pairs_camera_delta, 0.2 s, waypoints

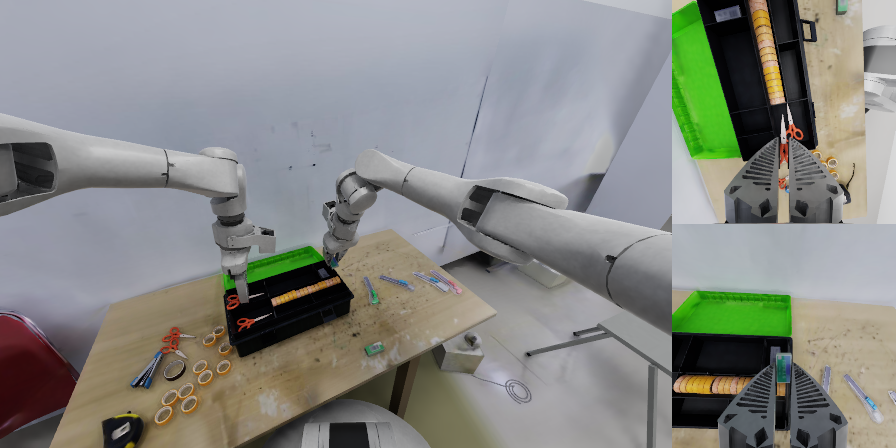R -11 120 823, -16 59 79, 88 -27 39, 25. L -255 200 685, -7 87 48, 27 48 -83, 15. Base. Camera 672, -1 -87 -50

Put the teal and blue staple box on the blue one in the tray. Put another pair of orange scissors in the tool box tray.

R: position x=-19 y=+8 z=+13 rotation rx=+0.5 ry=+1.5 rz=+3.0 grip=-4 | L: position x=+14 y=+10 z=+3 rotation rx=+0.1 ry=-6.8 rz=-3.2 grip=-4 | base forward=+0 left=+0 turn_left=+0.0
